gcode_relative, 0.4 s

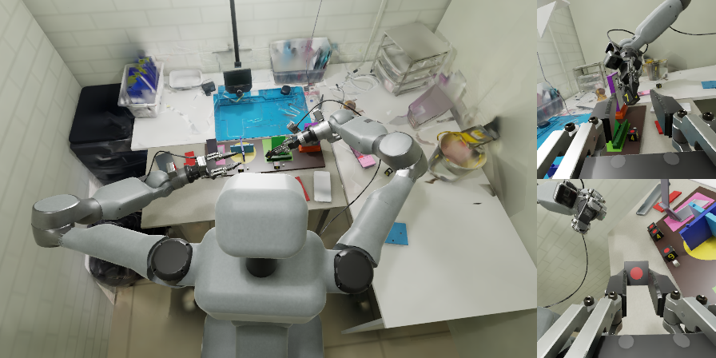R 495 -4 151, -30 87 -38, 75 -3 -66, 24. L 438 116 194, 37 -93 6, -92 -38 -12, 37. Camera -187 -14 1140, 50 1 -87, 4 -100 1

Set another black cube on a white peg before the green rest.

T1 G91 G1 X15.7 Y-27.9 Z-34.3 A-14.4 B-18.4 C12.3 S0.0
T2 G91 G1 X0.1 Y-0.1 Z-0.1 A-0.1 B-0.1 C0.0 S37.1
